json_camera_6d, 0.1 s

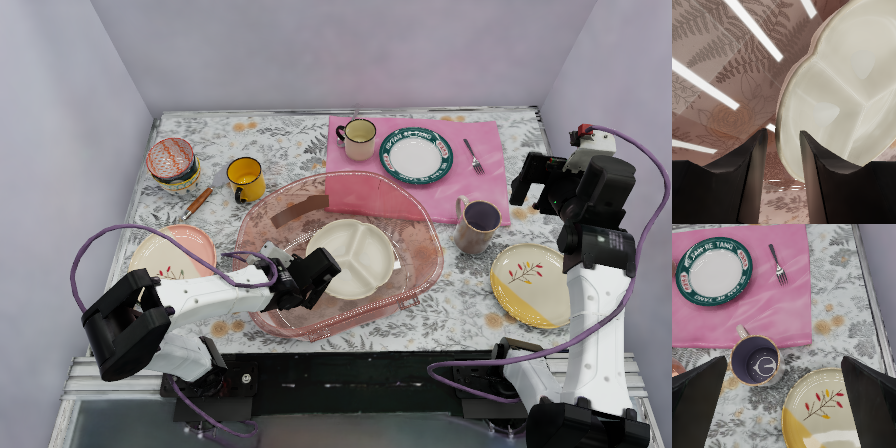R 386 -75 818, 7 -57 82, 99 12 0, 91. L -38 140 979, 7 -2 100, 55 -83 -6, 26. Camera 958, -2 -51 -86
{"right": {"position": [0.386, -0.075, 0.818], "rotation": [0.098, -0.813, -0.575, 0.992, 0.123, -0.004], "gripper": 0.091}, "left": {"position": [-0.038, 0.140, 0.979], "rotation": [-0.829, -0.557, 0.045, 0.555, -0.830, -0.057], "gripper": 0.026}}

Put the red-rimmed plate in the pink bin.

{"right": {"position": [0.386, -0.075, 0.818], "rotation": [0.098, -0.812, -0.575, 0.992, 0.123, -0.004], "gripper": 0.091}, "left": {"position": [-0.060, 0.109, 0.933], "rotation": [-0.821, -0.569, 0.039, 0.570, -0.821, 0.020], "gripper": 0.028}}
